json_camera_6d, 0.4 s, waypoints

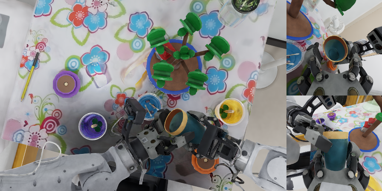R 102 80 711, -85 -38 37, 45 -89 12, 72. L 97 73 696, 85 -49 19, 41 39 -83, 88. Camera 849, 2 -6 -100
{"right": {"position": [0.102, 0.080, 0.711], "rotation": [-0.285, -0.271, -0.919, 0.446, -0.886, 0.123], "gripper": 0.072}, "left": {"position": [0.097, 0.073, 0.696], "rotation": [-0.333, -0.778, -0.533, 0.406, 0.392, -0.825], "gripper": 0.088}}

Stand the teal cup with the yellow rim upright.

{"right": {"position": [0.102, 0.080, 0.711], "rotation": [-0.285, -0.272, -0.919, 0.446, -0.886, 0.124], "gripper": 0.061}, "left": {"position": [0.097, 0.073, 0.698], "rotation": [-0.329, -0.778, -0.536, 0.412, 0.393, -0.822], "gripper": 0.062}}
